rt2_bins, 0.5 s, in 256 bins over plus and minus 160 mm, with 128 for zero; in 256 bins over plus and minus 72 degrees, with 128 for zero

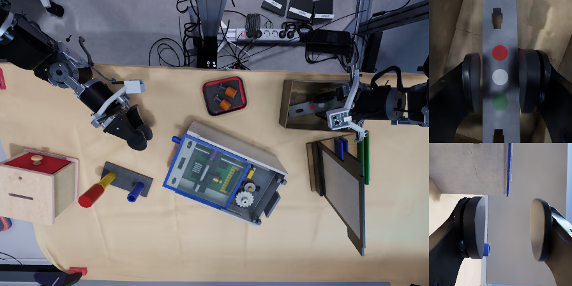R 297 -162 105, 72 69 -1, 1 1 100, 34. L 228 240 42, 17 -53 -83, -95 -31 0, 29. Camera 148 1 553, 32 -1 -95, -1 100 -2

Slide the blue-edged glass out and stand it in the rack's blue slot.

0 128 128 128 128 128 128 154 128 127 129 128 128 128 255
